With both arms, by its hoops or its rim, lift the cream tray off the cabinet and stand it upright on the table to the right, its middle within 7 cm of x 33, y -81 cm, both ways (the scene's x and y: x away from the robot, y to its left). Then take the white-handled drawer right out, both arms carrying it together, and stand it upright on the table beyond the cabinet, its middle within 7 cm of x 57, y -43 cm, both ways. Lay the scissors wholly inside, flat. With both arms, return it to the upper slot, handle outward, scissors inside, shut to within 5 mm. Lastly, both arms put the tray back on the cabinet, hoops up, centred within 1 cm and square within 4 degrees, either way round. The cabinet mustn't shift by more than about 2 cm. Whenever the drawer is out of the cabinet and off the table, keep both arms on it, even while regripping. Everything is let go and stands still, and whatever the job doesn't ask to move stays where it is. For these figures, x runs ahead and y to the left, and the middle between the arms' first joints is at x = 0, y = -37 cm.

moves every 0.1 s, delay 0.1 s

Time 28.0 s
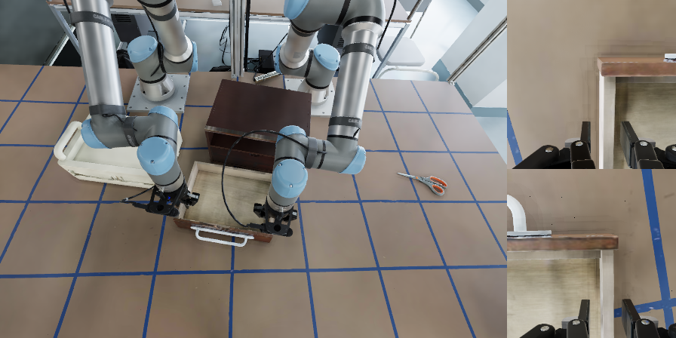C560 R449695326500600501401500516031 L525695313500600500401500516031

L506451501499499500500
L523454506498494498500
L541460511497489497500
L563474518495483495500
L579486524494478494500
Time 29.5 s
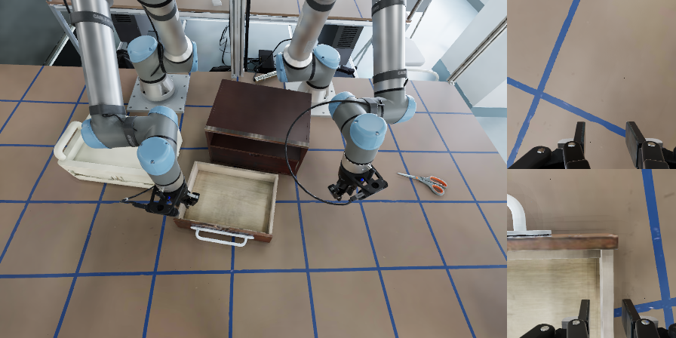C560 R449695326500600501401500516031 L589682332520597489412513455041

L609502535492469492505
L609502535492470492500
L609502535491470492505
L610502535491470492500
L610502535491469492505
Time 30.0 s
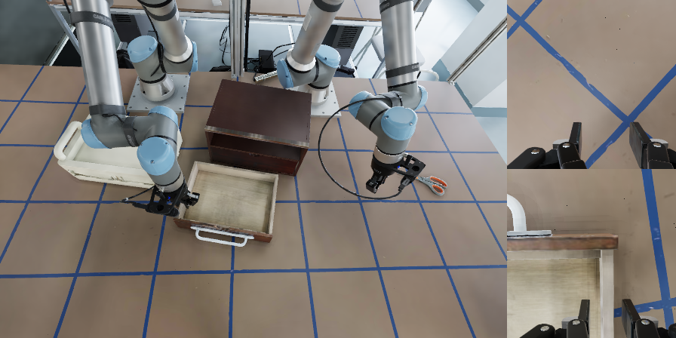C560 R449695326500600501401500516031 L622682342532594489432515429047

L610502535492469492500
L609503536492469492505
L609504536492469492500
L606504535492470492500
L603505534492471492500
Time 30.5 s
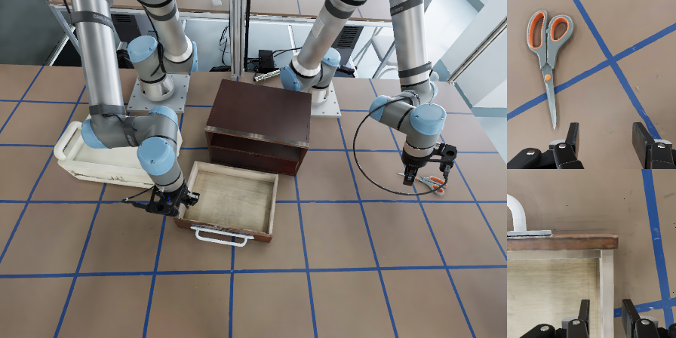C560 R449695326500600501401500516031 L655683352542590493459512410053

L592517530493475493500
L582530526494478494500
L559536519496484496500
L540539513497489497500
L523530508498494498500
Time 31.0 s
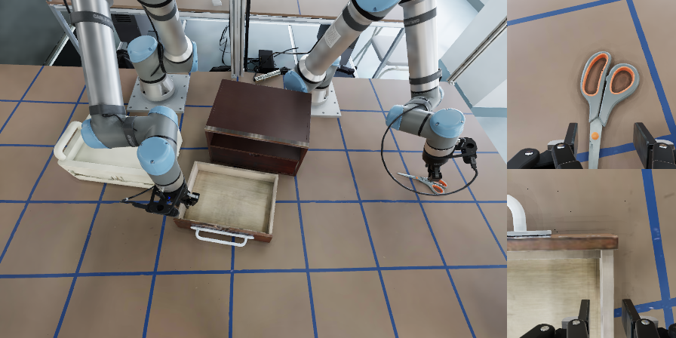C560 R449695326500600501401500516031 L681689360549587499483508402054

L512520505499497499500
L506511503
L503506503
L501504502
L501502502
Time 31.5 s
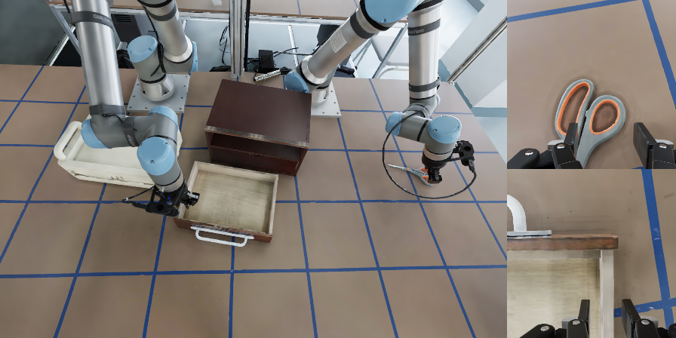C560 R449695326500600501401500516031 L685695361550586499487507401054

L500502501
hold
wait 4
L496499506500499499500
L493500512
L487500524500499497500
